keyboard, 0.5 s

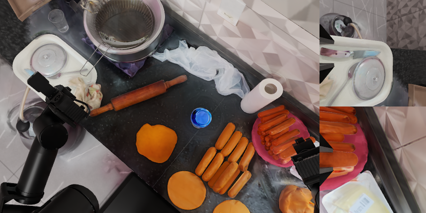R 486 888 95, 35 88 31, 44 14 -89, 23. L -384 898 288, -55 70 45, 63 0 78, 31. Camera 1026, 0 97 26, 100 0 0

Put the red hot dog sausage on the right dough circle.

R> a1 x3
